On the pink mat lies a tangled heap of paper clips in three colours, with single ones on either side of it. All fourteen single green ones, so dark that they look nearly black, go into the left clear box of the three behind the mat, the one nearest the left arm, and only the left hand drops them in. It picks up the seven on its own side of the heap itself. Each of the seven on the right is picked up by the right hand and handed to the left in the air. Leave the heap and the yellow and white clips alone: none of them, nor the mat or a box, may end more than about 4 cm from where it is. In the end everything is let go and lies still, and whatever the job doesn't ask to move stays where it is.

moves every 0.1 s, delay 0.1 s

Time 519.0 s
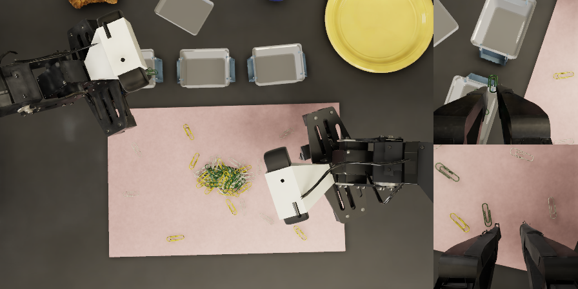C586 R532699254473596502467489594018 L473690287553581524538503407007

R509518493500494490500 L486523508496494505500
R507517494500494489500 L488523506496495506500
R507517495500494489500 L489524504496496506500
R507515495500494490500 L490522503496496505500
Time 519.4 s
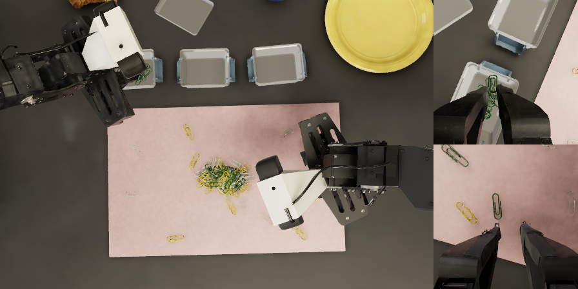C586 R534703252484599501461492592018 L470695290549584525543501410007

R506513495500495491500 L491519503497496504500
R505510495500496493500 L492515502497497504500
R505510495500496492500 L492515501497498504500
R504510496500495491500 L492516500496497505500
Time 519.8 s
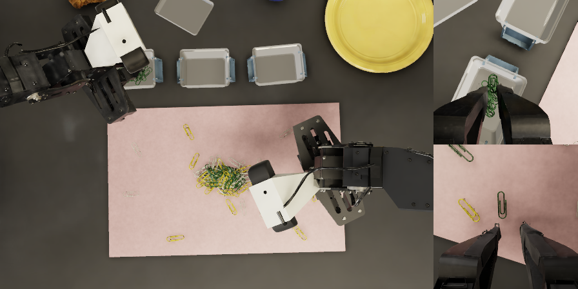C586 R535706252491600501458495590018 L469699291546585524546500411007

R505512496500495490500 L493516500497497505500
R505511496500495491500 L494515501497497504500
R505509497500496494500 L496511501498499503500
R504507497500497496500 L497508501
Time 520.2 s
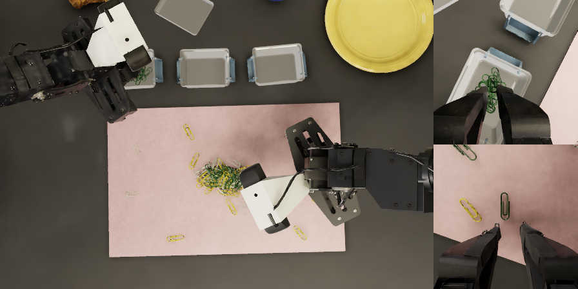C586 R536708252499600501455499589018 L468702291543587523548499413007

R504506497500497497500 L497506501
R504506497500497497500 L497506501
R504506497500497497500 L497505501
R503504498 L497506501
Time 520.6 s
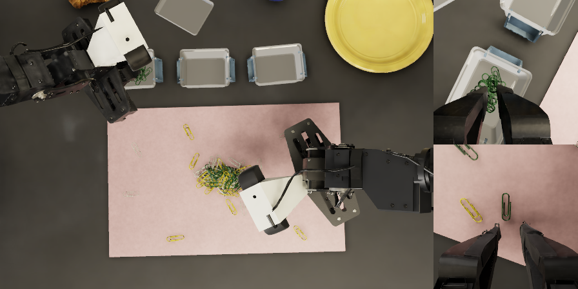C586 R536708251500600501453500588018 L467702291542588522549499413007

R502502499 L498504501
L498503500
hold
hold
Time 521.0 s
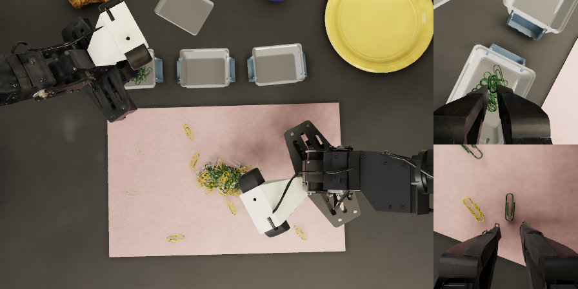C586 R536709251502600501452500588018 L467703291542588522549499413007

hold
R500504499 L500501500500500501519
R499507500 L500500500500500501519
R499508499 L500500499500500500512
R499507499
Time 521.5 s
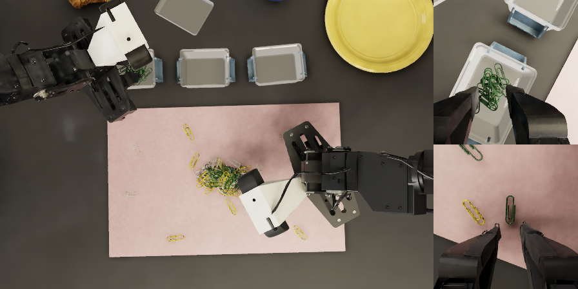C586 R536710251502600501452500588018 L466704291541589522549499413024

R501508500
R501509500
R502507500
R504505500
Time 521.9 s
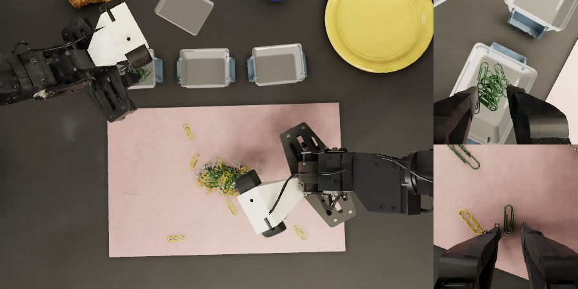C586 R535713251501600501452500588018 L467704291541589522549499413025

R505503500
R505502500
R505502500
R505502500
R504502500
R504502500
R503501500
R503501500
R503501500
R503501500
R503501500
R504502500
R503501500
R503501500
R503502500500501499489
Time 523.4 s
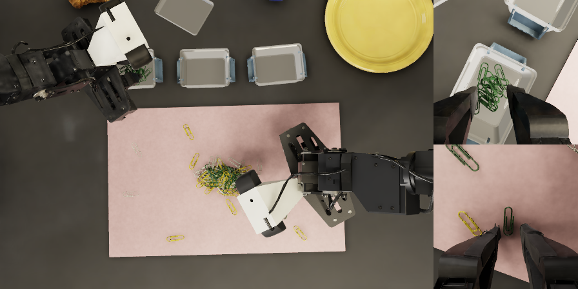C586 R535713251501600501452500588018 L467704291541588522549499413025

R503503500500500499489
R503503500500501499494
R503502500
R504503500
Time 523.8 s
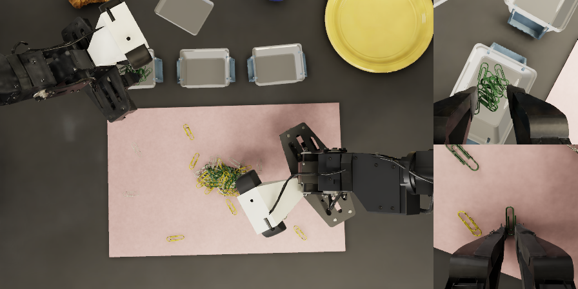C586 R535713251501600501452500587007 L467704291541588522549499413025

R503502501
R503502500
R503502500
R503503500
R503503500
R503502500
R503502500
R504503500
R503502500
R503502500
R502496500500503504500 L501493499501501498500
R501490501500505509500 L502485499503503497500
R495478504500507515500 L506475493505506496500
R487467507500509520500 L509469487506509495500
R477458512499511522500 L517462476506513494500
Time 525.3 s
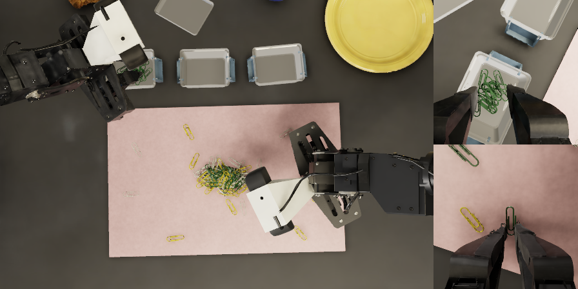C586 R535710251491600501457495590007 L468698291546586524546500411025

R471454516499513522500 L523459471506515494500
R467453520499514523500 L529459466506517494500
R463453521499514523500 L533458466506517493500
R459452521499513524500 L536461465506517493500
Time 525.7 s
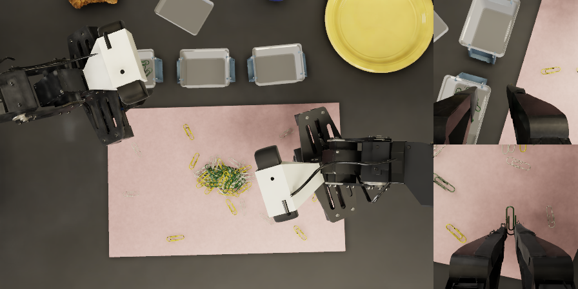C586 R527698255468595503471488595007 L476685281556580521530504405025

R459453522499512525500 L538463464506517492500
R464459519499510523500 L537469467506515492500
R471465516499509521500 L535474470505513493500
R477471513499508519500 L532479475504511494500
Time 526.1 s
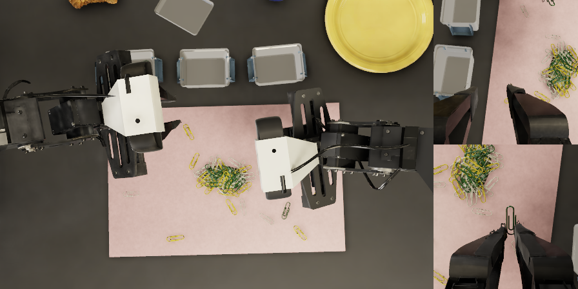C586 R516687260448585507487484598007 L487673270566574515512509401025

R482475511499507517500 L534493481503509496500
R486480509499505514500 L534502487503507496500
R491484508499504512500 L532506490503506496500
R494487506499504509500 L523503493502504497500
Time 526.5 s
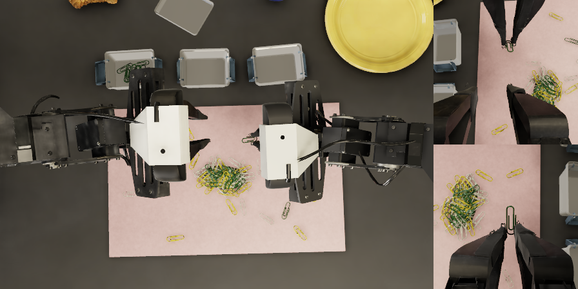C586 R511682262435575509495484599007 L497671264571570511503512401025

R497489506499503506500 L518505496
R498491504500502504500 L515507498
R499492505500501503500 L515508499
R498491505500501503500 L513507500
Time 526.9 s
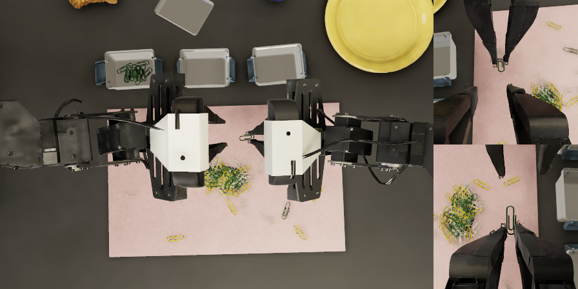C586 R510681263432573510498485599007 L502674263572569510501513401025

R498491504 L512505499
R499493504 L510503499
R499495502 L509503499
R498496501 L510504499
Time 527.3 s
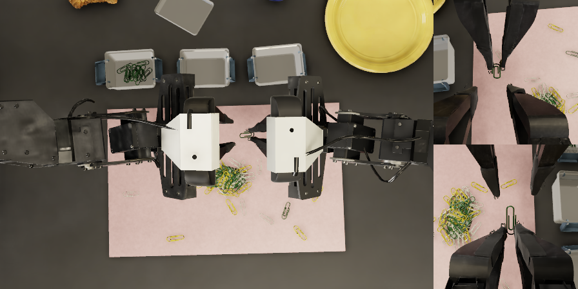C586 R510680264431572510499485599007 L505676263572569510501513401025

L511505499
L509502499
L506500498
L504499499
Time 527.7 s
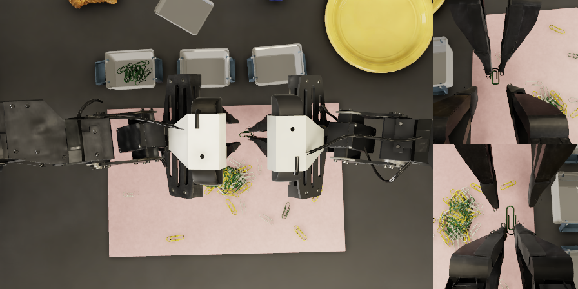C586 R510679264431571510499485599007 L506677264572569510501513401025

R499498500 L504499498
L505498498
R499498501 L504499498
L503499499
L502499498
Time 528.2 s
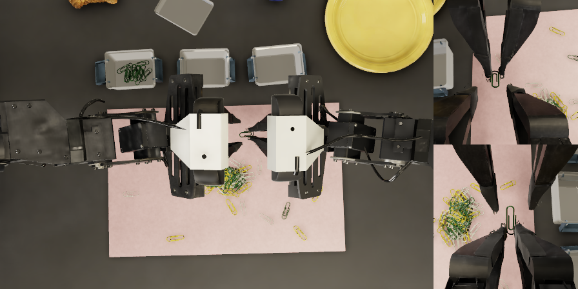C586 R510679264431571510499485599007 L507677263572569510501513401025

hold
hold
L500500500500500500481
L500501500500500500481
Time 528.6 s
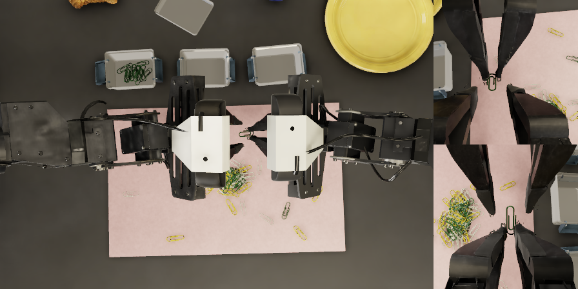C586 R510679264430571510499485599007 L508677263572568510500513401021

L500500499500500500490
hold
hold
hold
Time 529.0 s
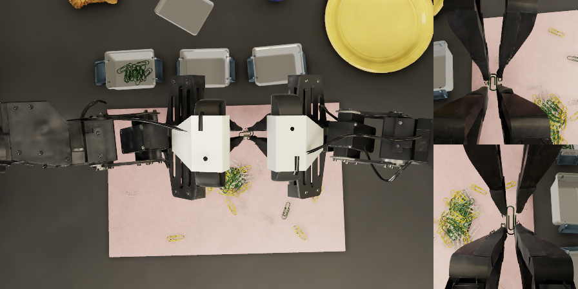C586 R510679264430571510499485599007 L508677263572568510500514401007

hold
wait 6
R500501500500501500516
R500500500500500500516
R503500498500500499510 L497498500
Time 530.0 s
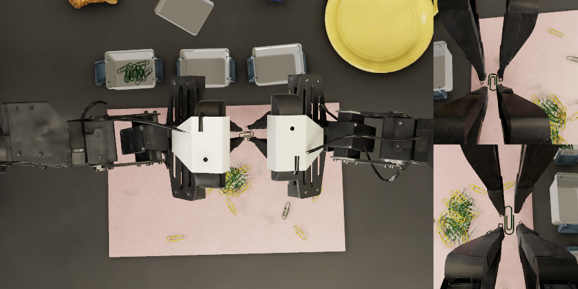C586 R510679264430571511499485599016 L508677262572568509500514401007

R504497497 L493497504
R508499493502496497500 L486495507499497501500
R512503488504492493500 L479495509499496502500
R514510483505488489500 L473498514498495504500
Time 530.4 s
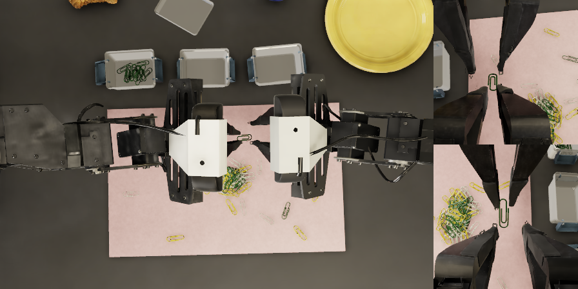C586 R511678264431572510497483598022 L506676262572568509500513401007

R515513478506486487500 L470500518498493504500
R513515477507484486500 L469504523497492505500
R512515477507483486500 L469506523498492505500
R511518477507482486500 L469509523498491505500
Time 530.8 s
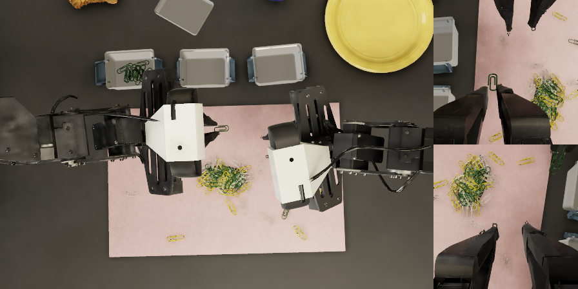C586 R516681259441581506478477595022 L498676266569572511506510401007

R510521479506483486500 L469511523498491505500
R509523478506483485500 L470512523497491505500
R510524479506482485500 L470513523497491505500
R510524479506481485500 L471515523497490505500
